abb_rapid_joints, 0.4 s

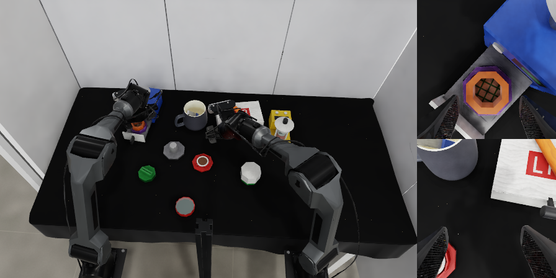R joints 37 106 -80 -19 38 30, 401 -51 101, 52 18 -84, 32 -95 0, 73. L joints -14 116 -95 18 59 -54, 469 254 63, 29 19 -94, 54 -84 0, 62. Camera -243 -19 961, 58 1 -81, 2 -100 0
T_ROB_R: MoveAbsJ [36.8,106.2,-79.8,-18.5,38.2,30.0], vmax, fine, tool0;
T_ROB_R: g_MoveTo 73.2;
T_ROB_L: MoveAbsJ [-14.4,116.2,-95.4,18.2,58.8,-53.8], vmax, fine, tool0;
T_ROB_L: g_MoveTo 62.0;

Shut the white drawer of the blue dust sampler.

T_ROB_R: g_MoveTo 74.2;
T_ROB_L: MoveAbsJ [-15.2,113.7,-97.6,17.4,63.6,-53.3], vmax, fine, tool0;
T_ROB_L: g_MoveTo 62.4;
